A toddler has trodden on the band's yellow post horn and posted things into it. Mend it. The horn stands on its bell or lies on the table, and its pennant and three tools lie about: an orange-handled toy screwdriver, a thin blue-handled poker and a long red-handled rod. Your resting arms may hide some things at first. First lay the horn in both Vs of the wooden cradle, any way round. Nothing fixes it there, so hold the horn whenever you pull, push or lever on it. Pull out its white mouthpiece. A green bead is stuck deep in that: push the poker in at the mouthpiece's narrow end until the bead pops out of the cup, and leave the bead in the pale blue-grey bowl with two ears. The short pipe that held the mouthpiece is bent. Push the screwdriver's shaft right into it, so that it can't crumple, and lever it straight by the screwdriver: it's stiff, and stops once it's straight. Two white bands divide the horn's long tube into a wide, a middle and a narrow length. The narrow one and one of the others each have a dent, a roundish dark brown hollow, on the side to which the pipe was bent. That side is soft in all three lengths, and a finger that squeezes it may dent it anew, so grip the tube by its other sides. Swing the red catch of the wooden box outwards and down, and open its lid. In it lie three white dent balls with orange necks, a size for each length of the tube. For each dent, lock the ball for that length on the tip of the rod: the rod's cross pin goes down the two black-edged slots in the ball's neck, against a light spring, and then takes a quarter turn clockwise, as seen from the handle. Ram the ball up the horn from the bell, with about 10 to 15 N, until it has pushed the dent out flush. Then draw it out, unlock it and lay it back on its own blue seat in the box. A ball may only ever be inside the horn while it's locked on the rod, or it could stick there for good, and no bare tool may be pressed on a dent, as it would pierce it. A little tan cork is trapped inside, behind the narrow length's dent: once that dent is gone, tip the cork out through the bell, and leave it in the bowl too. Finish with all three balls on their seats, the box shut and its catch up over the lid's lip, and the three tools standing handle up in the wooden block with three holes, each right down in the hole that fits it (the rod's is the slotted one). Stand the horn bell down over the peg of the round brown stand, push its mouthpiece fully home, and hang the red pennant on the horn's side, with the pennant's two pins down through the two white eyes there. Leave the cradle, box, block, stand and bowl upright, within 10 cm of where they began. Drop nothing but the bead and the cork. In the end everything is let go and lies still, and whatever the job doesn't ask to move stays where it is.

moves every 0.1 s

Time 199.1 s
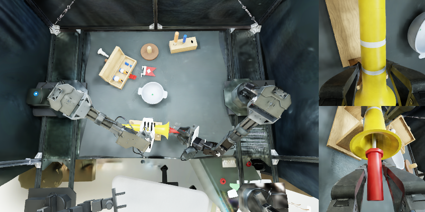C578 R524742272417534544505426567021 L496742274504593536509464593039

R494496498 L500510500
R494495499 L500511500
R494495498 L500510500
R495496499 L500510500
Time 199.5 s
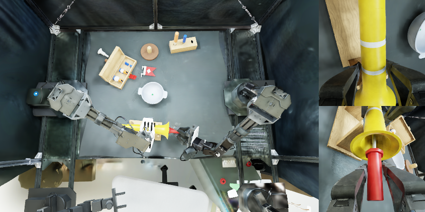C578 R524742272417534544505426567021 L496742274504593536509464593039

R496496499 L500511500
R495496500 L500511500
R496496499 L500510500
R496496499 L500510500
R495496499 L500510500
R496496500 L500511500
R502496499 L500511500
R509496499 L500510500
R515496498 L501510500
R521496497500501500490 L501510500
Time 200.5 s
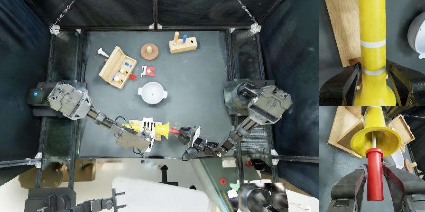C578 R526742272417534544506426567021 L496742274504593536509464593039

R524495497 L501510500
R526495497 L501510500
R533496497 L500504500
R540496496 L500499500500500500490
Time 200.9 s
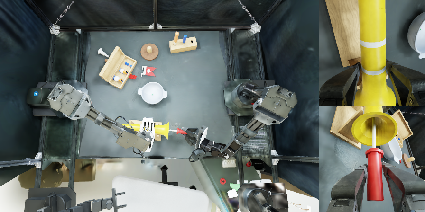C578 R535742271418534545506426567021 L496742274504593536509464593039

R530496496
R531496496
R536497498
R530497498
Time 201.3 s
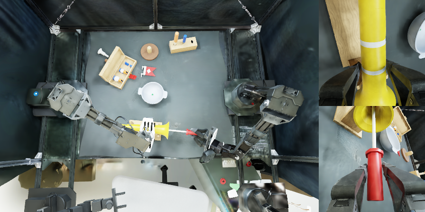C578 R546742269418534545506426567021 L496742274504593536509464593039

R532497497 L501500500500500500523
R536497498 L500500500500500500523
R530497498 L500501500500500500520
R532498498
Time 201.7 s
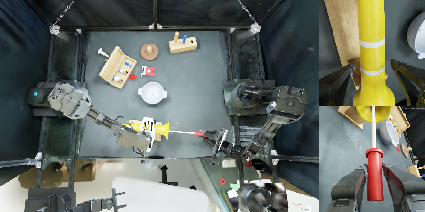C578 R556741268417534545506426567021 L496742274504593536509464593060

R536498501
R530498501
R529497509498502500490 L500487494
R531496519496506500490 L499475491
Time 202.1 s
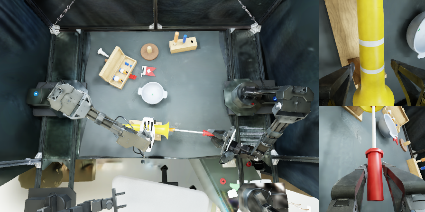C578 R567741269419535546507427568021 L497740274503593536509464593060

R528496518497506500490 L499475490
R510494523494506500490 L496473495503502499474
R493491532492507500490 L494469501505504497474
R485491535490508500490 L494466503506504496485
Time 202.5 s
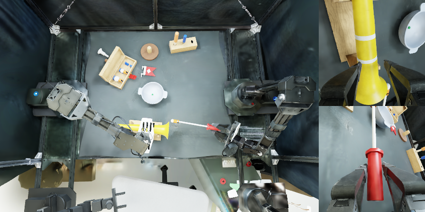C578 R569739277422539549512433573021 L495732274505592540510460591036

R478491534490507501490 L496473514509505496500
R474491531490505502490 L498482524512505496500
R470490530490505502490 L498487532513505496500
R479494521493503501490 L499492524510504497500
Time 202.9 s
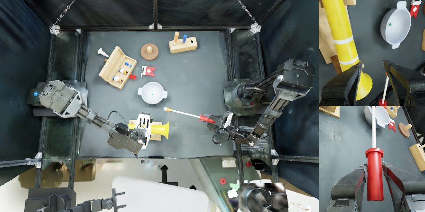C578 R560736287425544549519443580021 L494726281511586550513448585035

R481493522492503502490 L500494526510504498500
R479493526491503502490 L501495531512504498500
R475492532489504503490 L502495537513505497500
R482495525492503502490 L502495529510504497500
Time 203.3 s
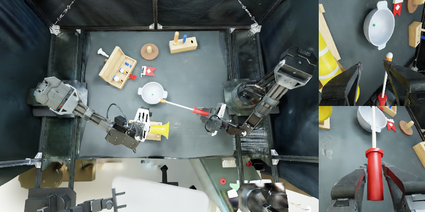C578 R553733294426548547524453585021 L495725290516579559515439578035

R483494524493501503490 L502495529510504497500
R481492526492501504490 L502494532512504497500
R478490532490502506490 L503493536514505497500
R484493524493501504490 L502495528510503498500
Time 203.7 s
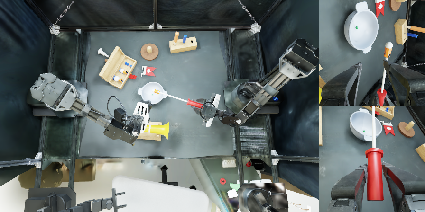C578 R546729303425549544529465589021 L495724300521570568516429568035

R489494519494501503490 L503495529510504498500
R491495516495501503490 L503496529511504498500
R491495517495501503490 L503496531512504498500
R493497516496501503490 L502497527511503499500
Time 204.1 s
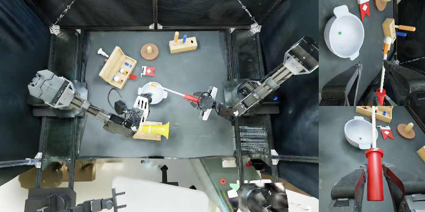C578 R541726310423548541533474591021 L496723310526560576517420558035

R495498510497500502490 L501498519508502499500
R498500506 L501497516506502499500
R500502502 L501497514505502499500
R501503500 L501497514505502499500
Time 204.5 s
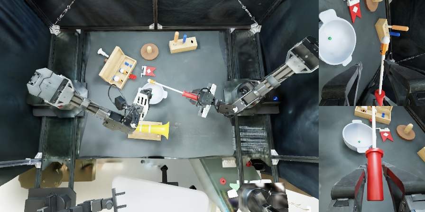C578 R540725312422548540533477591021 L497722315528555579518417552035

R501503500 L501497512505502499500
R501503500 L501498511505502499500
R501503500 L500498511504501499500
R501503500 L500498511504501499500
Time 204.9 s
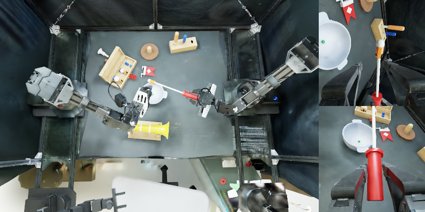C578 R540725312422548540533477591021 L497721318530552580518415549035

R500502500 L500498509504501499500
L500499506
L500499503
L501500502
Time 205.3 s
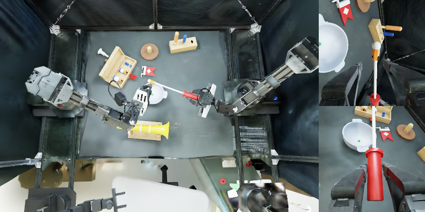C578 R540726312422548540533477591021 L497721320531550581517413547035

L500500502
L500500502
L500500502
hold
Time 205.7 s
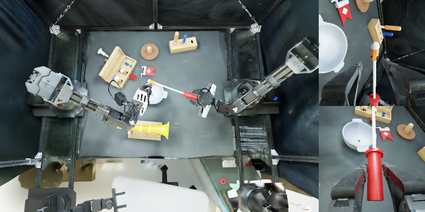C578 R540726312422548540533477591021 L497721320531549581517413546035

hold
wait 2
L503503508500501501500
L505506514
L506507517501501502500
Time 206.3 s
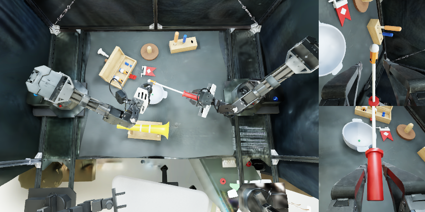C578 R540726312422548540533477591021 L498722323531549581517413546035

L504507515501501503500
L504507511501502503500
L504507507
L504507507
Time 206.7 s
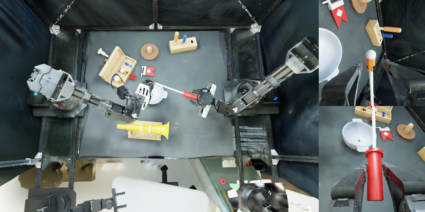C578 R540726312422548540533476591021 L499723327532549581518413545035

L502506504
L501506502
L501505500
L500506500
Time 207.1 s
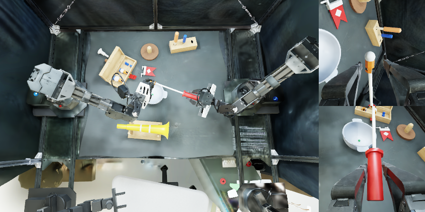C578 R540726312422548540533476591021 L500723328532549581519413545035

L501505499
L500504500
hold
L500501500500500500466
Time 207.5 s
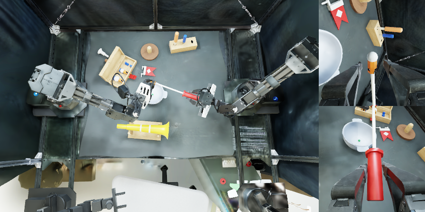C578 R540726312422548540533476591021 L500724328531549581520413545035

L500500499500500500466
L500500499500500500480
L500500499500500500487
L500500500500500500487
L500500500500500500487
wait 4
R498500501
R495500502
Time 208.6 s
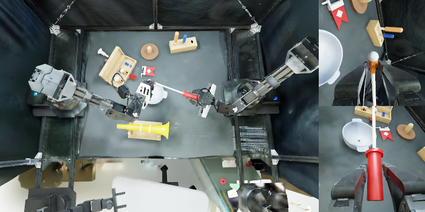C578 R540726312422548540533476591021 L500724328531549581520413545015

R493500503
R494499501
R496498500 L501498499
R496497499 L502498498
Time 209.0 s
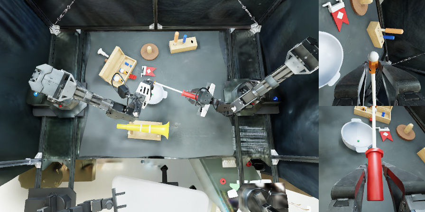C578 R539727313422548541533476591021 L499725329530549582520413545015

R496497499 L502498498
R496497499 L502498498
R496497499 L502498498
R497498499 L502498498
R497497499 L501499498
R497497499 L501499498
R497497499 L501499498
R497497499504501499490 L501499498495500501490
R497497499509501497490 L501499499490500503490
R497496498514502496490 L502498498484499504490
R498496498517502496490 L502495498481498504490
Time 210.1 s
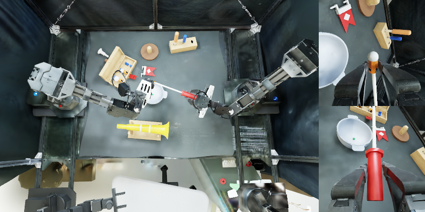C578 R539728314426547548532462587021 L499726329526559576526420554015

R498495497518502495490 L502495497479497504490
R498496497518501495490 L502495497479497504490
R498496497518501495490 L502495497478497504490
R498496497518501495490 L502495497478497504490
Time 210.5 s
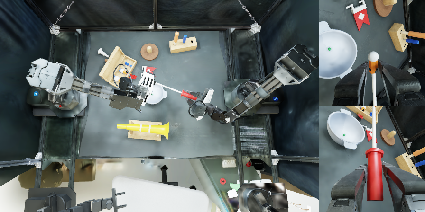C578 R539728314430541559529440575021 L499726329519577561531437571015

R498496497518501495490 L503495497478497504490
R497496497518501495490 L502495496479497504490
R498496496518501495490 L503495496479497504490
R498497496518501495490 L503496496479497504490
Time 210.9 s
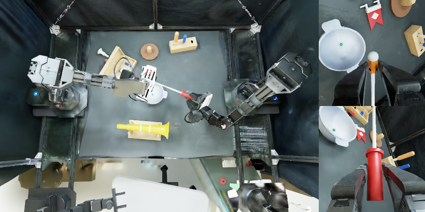C578 R538728314435531569525423558021 L499725330511590542534457584014

R499498497515501496490 L503496496481497503490
R499498497512500497490 L504496496484497503490
R499498497506500498490 L504497495490498501490
R499498497 L504497496495499499490
